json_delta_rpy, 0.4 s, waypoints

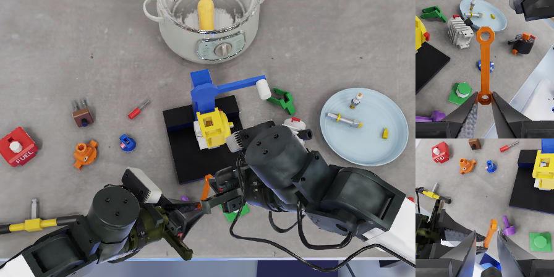R 206 -16 264, 35 56 -75, 44 -80 -40, 20. L 182 21 183, 38 -78 -50, -71 -59 38, 14. Camera 2 6 878, 41 -1 -91, -2 -100 0

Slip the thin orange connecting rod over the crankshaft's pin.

{"right": {"position": {"x": 6.9, "y": 8.1, "z": -19.4}, "rotation": {"roll": 1.6, "pitch": 0.1, "yaw": -1.2}, "grip": 0.23}, "left": {"position": {"x": 0.3, "y": -0.2, "z": 0.3}, "rotation": {"roll": -0.1, "pitch": 0.0, "yaw": 0.0}, "grip": 0.00}}
